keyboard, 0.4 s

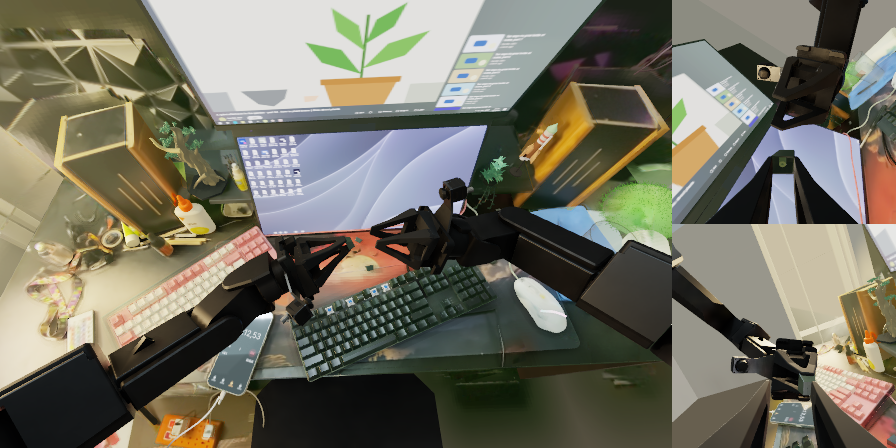R 66 405 218, -97 -22 -8, -16 37 92, 31. L 5 430 215, 90 -21 38, 36 85 -37, 16. Base. Camera 655, -1 86 51, 100 1 0

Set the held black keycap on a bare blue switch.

R> d1 z2 L> d8 r10 s3 i6 e2 l6 x2
